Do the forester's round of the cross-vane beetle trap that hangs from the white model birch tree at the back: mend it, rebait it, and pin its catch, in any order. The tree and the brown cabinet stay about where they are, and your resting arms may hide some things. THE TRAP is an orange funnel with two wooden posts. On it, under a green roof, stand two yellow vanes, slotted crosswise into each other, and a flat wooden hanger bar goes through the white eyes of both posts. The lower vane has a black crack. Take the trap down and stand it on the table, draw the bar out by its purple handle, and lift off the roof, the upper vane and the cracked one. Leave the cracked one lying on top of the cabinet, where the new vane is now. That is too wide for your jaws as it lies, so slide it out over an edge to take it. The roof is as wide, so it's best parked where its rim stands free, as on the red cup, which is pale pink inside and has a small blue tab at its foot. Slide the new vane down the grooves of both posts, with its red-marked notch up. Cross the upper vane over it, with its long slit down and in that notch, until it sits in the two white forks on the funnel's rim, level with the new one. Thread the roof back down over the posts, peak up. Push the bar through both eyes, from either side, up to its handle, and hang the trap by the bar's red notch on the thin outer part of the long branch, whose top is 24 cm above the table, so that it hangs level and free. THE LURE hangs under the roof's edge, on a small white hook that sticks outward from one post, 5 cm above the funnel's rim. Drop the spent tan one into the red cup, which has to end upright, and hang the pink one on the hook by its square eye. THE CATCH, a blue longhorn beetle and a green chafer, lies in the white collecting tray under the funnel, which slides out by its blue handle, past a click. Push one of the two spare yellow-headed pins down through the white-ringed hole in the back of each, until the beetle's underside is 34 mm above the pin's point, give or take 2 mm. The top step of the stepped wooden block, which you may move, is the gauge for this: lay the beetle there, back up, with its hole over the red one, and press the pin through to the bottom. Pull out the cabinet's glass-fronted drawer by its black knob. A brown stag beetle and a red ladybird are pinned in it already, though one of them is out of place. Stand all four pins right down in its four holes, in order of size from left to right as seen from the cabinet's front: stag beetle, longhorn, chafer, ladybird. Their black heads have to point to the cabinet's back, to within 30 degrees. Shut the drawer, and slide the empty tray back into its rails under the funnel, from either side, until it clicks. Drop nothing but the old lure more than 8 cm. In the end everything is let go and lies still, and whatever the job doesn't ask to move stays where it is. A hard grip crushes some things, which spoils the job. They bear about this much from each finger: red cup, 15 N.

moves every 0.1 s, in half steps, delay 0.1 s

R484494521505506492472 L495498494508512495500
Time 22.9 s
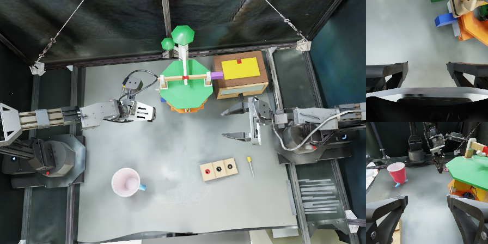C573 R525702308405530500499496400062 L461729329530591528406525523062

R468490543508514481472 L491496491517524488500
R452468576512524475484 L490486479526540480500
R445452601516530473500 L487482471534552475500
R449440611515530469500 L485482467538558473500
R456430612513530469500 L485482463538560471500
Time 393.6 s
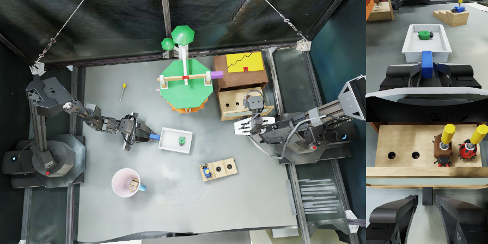C573 R557750327492585552401499487027 L468750309593531481520501598016

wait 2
R503478488
R506458475
R503436470493494493500
R501424468485488487500
R500412474472480480500
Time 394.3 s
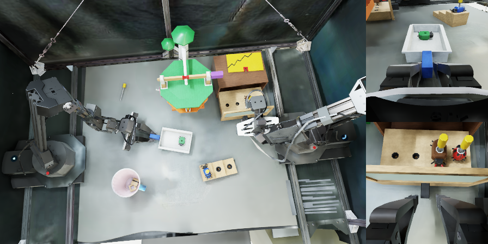C573 R559742324494586551401503483027 L468750309593531481520501598016

R498404478462474477500
R498410502458472478500
R498420522458470480500
R504448552458472484500
R508468574459472488500
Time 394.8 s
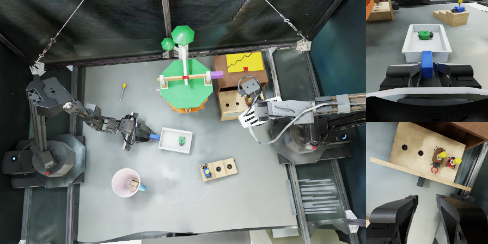C573 R561724325505598522413515452027 L468750309593531481520501598016

R505488586459470490500
R502498590457466490500
R490504571463464493500
R481506554469466495500
R477514532478476498500
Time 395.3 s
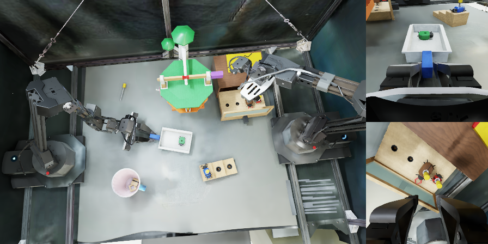C573 R564724342514599494432505427027 L468750309593531481520501598016

R480522520486486501500
R485528511494494503500
R487532507
R490522503
R494510499
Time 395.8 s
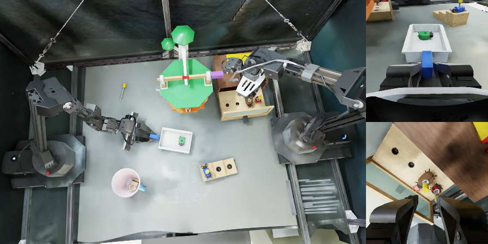C573 R562729345515598489437501422027 L468750309593531481520501598016

R496504498
R496502498
R496502496
R496502496
R496502498
R496502498
R494502499
R494500499
R496502498
R496502498
R496502498
R494500499
R494500499
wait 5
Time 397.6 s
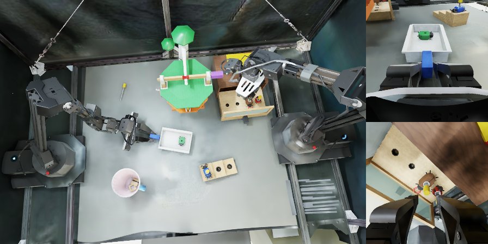C573 R562730345514598489437500422027 L468750309593531481520501598016

hold
R500504498
R502510496
R502510496
R503512494
R501514494
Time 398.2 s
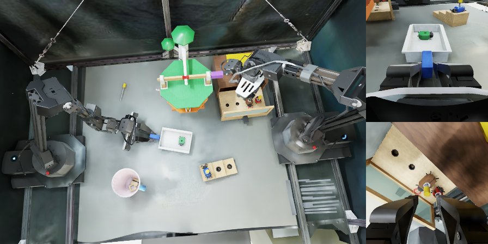C573 R562731345514598489437500422027 L468750309593531481520501598016

R501512494
R499512494
R501514494
R501512494
R500514496
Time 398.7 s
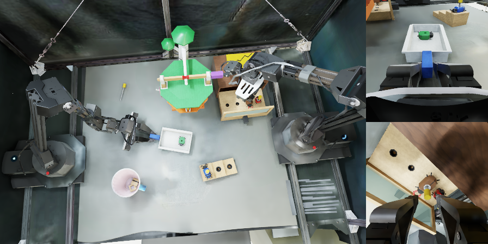C573 R562734344514598489437500422027 L468750309593531481520501598016

R500516496
R500512496
R502506498
R500502496
R500502496
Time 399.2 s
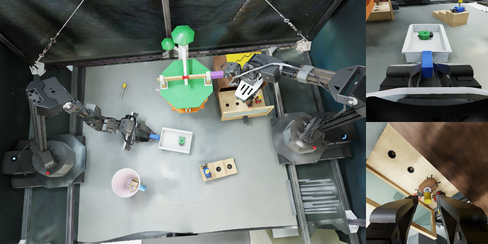C573 R562736344514598489437500422027 L468750309593531481520501598016

R502502496
hold
R502502496
hold
R500500496
hold
R500500498500498500472
R502500498500498500472
R500500498500500500485
R502502496500500500489
R502500496500500500489
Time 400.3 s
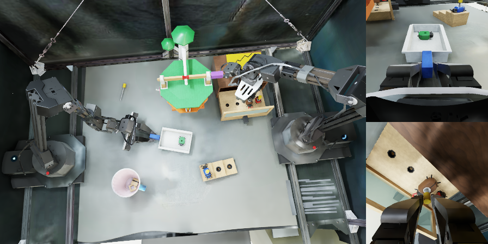C573 R562736344514598489437500422011 L468750309593531481520501598016

R500500496500498500489
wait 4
R502478498
R502456498
R500436500
R500428502
R496424504
R495424506
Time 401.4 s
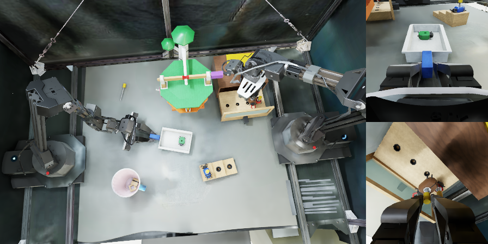C573 R563727343515598488438500422011 L468750309593531481520501598016

R501424506504494504490
R508426505504488504490
R518432502502474504490
R528440502502466504490
R532448501502460504490
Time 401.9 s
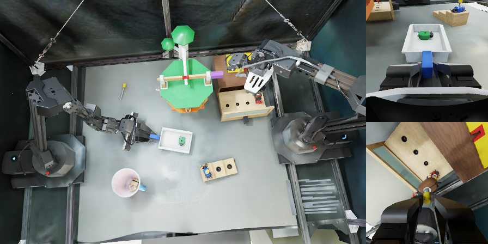C573 R566712342516598490451499413011 L468750309593531481520501598016

R532456501502458502490
R526464504502460502490
R522470504502460502490
R514478505502458502490
R508484503502458500490
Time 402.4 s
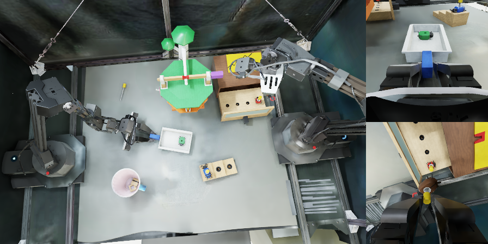C573 R572706342517598495480499402011 L468750309593531481520501598016

R498492504502458500490
R494500505502456500490
R490506505500456500490
R486510505500456498490
R480512506502456500490
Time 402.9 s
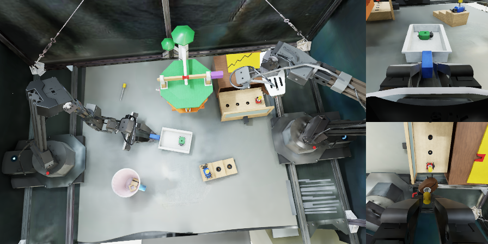C573 R571705343518598502515499401011 L468750309593531481520501598016

R477516508502456500490
R474520506500456498490
R474520506500456498490
R474520506500456498490
R472520506500458498490
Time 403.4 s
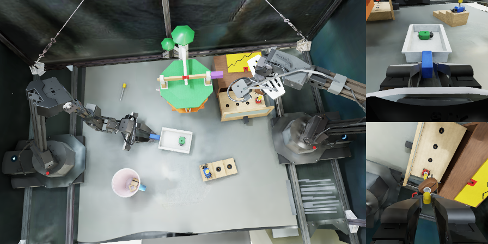C573 R566709345516598509549500413011 L468750309593531481520501598016

R472520504500458500490
R474520502500456500490
R476518504500456500490
R476516504502456500490
R478512504502456500490
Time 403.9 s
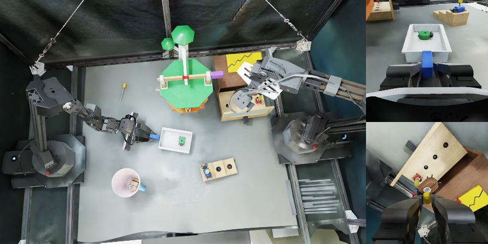C573 R560713346511598514579500438011 L468750309593531481520501598016

R480512502500456498490
R484506501500456498490
R486506503500458498490
R488502503500458500490
R490502503500458500490
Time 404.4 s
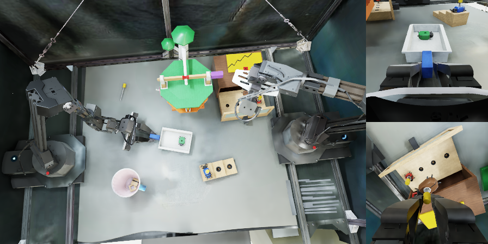C573 R556714346506598517595499470011 L468750309593531481520501598016

R488498501500456502490
R490498503500458500490
R490496503500458500490
R490496503500458500490
R488496501500458500490
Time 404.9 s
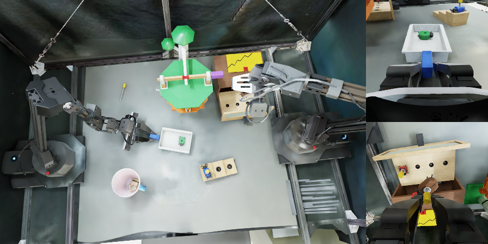C573 R553714347500598518600499503011 L468750309593531481520501598016

R486498503500460500490
R486500501500460500490
R484500499500460500490
R480502500500460500490
R476502498500460500490
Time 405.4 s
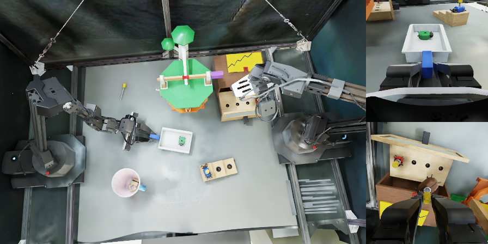C573 R549714346494598517592499538011 L468750309593531481520501598016

R472506498500460500490
R470508497500458500490
R467506495500460502490
R465506495500462502490
R470510497500470502490
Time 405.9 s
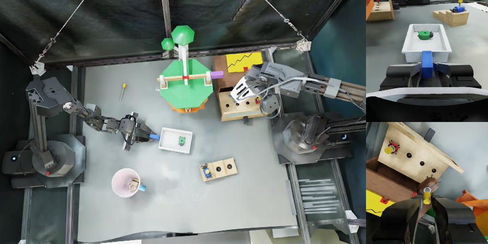C573 R543716344488598514573499569011 L468750309593531481520501598016

R474514498500476502490
R482518500500484502490
R488520501500492500490
R496524498500496498490
R498516498
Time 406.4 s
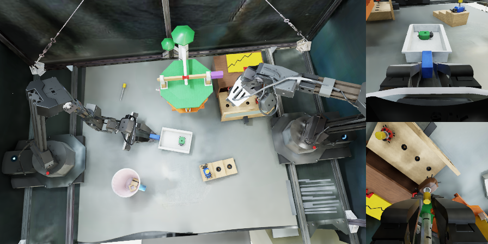C573 R539719344485598513564500577011 L468750309593531481520501598016

R500514500
R500516502
R500520502
R502520502
R502514500
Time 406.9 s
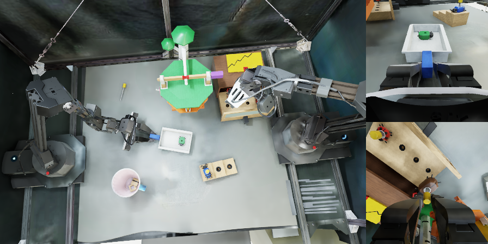C573 R539722344485598513563500577011 L468750309593531481520501598016

R502508502
R502506502
R502504500
R502504502
R502504502
R502504502
R502504502
hold
hold
R502504502
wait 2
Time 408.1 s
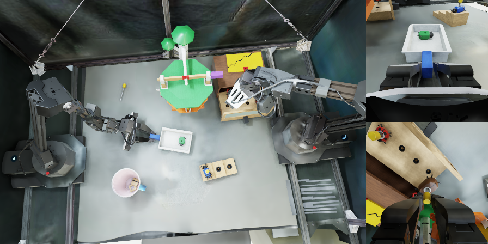C573 R539723343485598513563499577011 L468750309593531481520501598016

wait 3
R502506498
R504510498500498500490
R504512498
R504516496
R502518496500498502490
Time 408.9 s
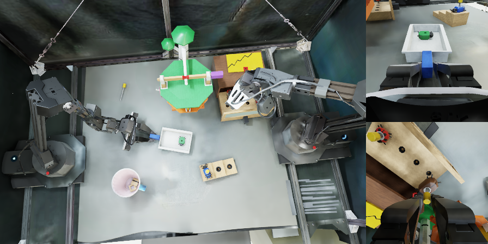C573 R539725343486598513563499578011 L468750309593531481520501598016

R502514496
R500514498
R500516496502498502490
R500514496
R498512496
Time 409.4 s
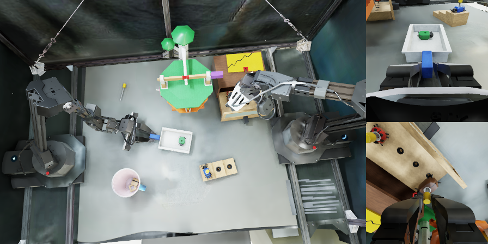C573 R540728343484598513562499579011 L468750309593531481520501598016

R498514496
R498512498
R500514496
R500512496
R502512498
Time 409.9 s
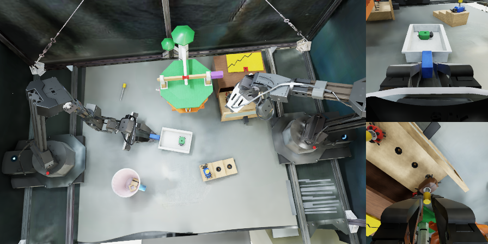C573 R539731343484598514561499579011 L468750309593531481520501598016

R500514496
R502516498
R502518498
R504520498
R504516498
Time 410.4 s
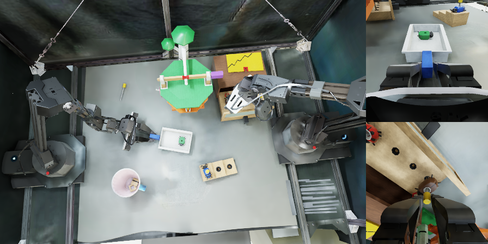C573 R539733343483598514561499579011 L468750309593531481520501598016

R506518497
R506520497
R506518497
R504518498
R504518498
